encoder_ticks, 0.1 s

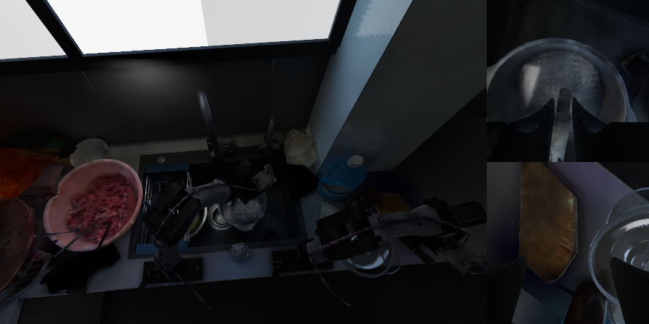R joints -84 87 75 -53 12 63, 30 -577 155, -17 -43 -89, -52 80 -29, 87. L joints -45 107 57 -6 14 21, 264 -78 -5, 20 -55 -81, -94 -33 -1, 18. Camera -99 -26 977, 47 -2 -88, -8 -100 -2
1088,3043,2904,1442,2183,2766,87,1537,3269,2693,1975,2211,2290,18

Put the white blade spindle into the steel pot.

1087,3043,2903,1442,2183,2766,87,1537,3329,2673,2049,2211,2289,0
